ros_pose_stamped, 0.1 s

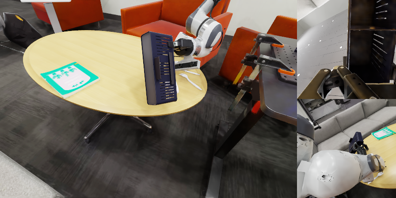R 540 110 208, 40 87 29, -83 21 51, 60. Camera 358 622 453, 29 -65 -70, -90 -44 3
pose: {position: {x: 0.5396, y: 0.1102, z: 0.2080}, orientation: {x: -0.169, y: 0.571, z: 0.605, w: 0.529}}
gripper: {position: 0.0600}

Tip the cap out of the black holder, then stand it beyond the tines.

pose: {position: {x: 0.5416, y: 0.1125, z: 0.2077}, orientation: {x: -0.169, y: 0.564, z: 0.607, w: 0.533}}
gripper: {position: 0.0201}
